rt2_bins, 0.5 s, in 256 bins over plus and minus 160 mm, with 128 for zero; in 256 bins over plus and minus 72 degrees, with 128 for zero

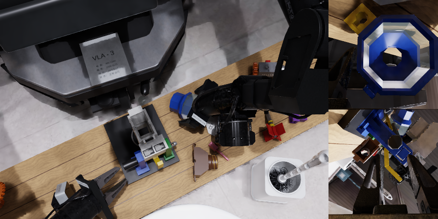R 298 -58 219, -44 82 -37, -72 -7 70, 28. L 185 162 176, -36 -34 -87, 69 -73 0, 87. Camera 427 4 912, -33 12 -94, 34 94 0

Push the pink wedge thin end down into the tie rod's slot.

0 128 128 128 128 128 128 181 127 127 125 127 128 128 173
